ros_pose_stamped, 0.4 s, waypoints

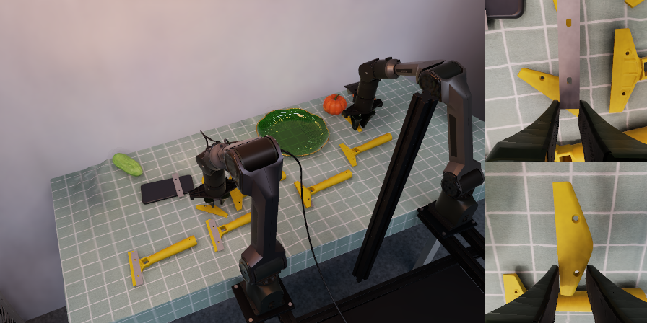R 398 -268 56, 1 -1 -100, -1 -100 1, 24. L 295 294 49, 18 -8 -98, -16 -99 5, 17. Camera -459 557 1016, 64 -29 -71, -42 -91 0
right_pose: {position: {x: 0.3975, y: -0.2684, z: 0.0558}, orientation: {x: 1.000, y: -0.005, z: 0.003, w: 0.005}}
right_gripper: {position: 0.0242}
left_pose: {position: {x: 0.2948, y: 0.2936, z: 0.0494}, orientation: {x: 0.992, y: -0.079, z: 0.092, w: 0.033}}
left_gripper: {position: 0.0169}

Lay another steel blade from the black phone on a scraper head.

right_pose: {position: {x: 0.3975, y: -0.2684, z: 0.0557}, orientation: {x: 1.000, y: -0.005, z: 0.003, w: 0.006}}
right_gripper: {position: 0.0199}
left_pose: {position: {x: 0.2754, y: 0.2790, z: 0.0532}, orientation: {x: 0.993, y: -0.068, z: 0.092, w: 0.040}}
left_gripper: {position: 0.0122}
